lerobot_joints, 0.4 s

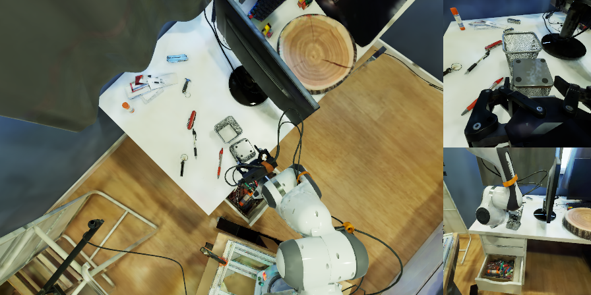R joints 15 27 11 -141 150 133 3, 455 313 93, 52 69 -51, 80 -60 0, 88. Camera 298 366 1474, 10 4 -99, 35 -94 0
{"j1.pos": 14.8, "j2.pos": 27.2, "j3.pos": 10.9, "j4.pos": -140.9, "j5.pos": 150.1, "j6.pos": 133.0, "j7.pos": 2.9, "grip.pos": 100}

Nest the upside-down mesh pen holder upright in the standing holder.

{"j1.pos": 16.0, "j2.pos": 29.5, "j3.pos": 11.0, "j4.pos": -137.4, "j5.pos": 150.3, "j6.pos": 136.1, "j7.pos": 3.0, "grip.pos": 100}
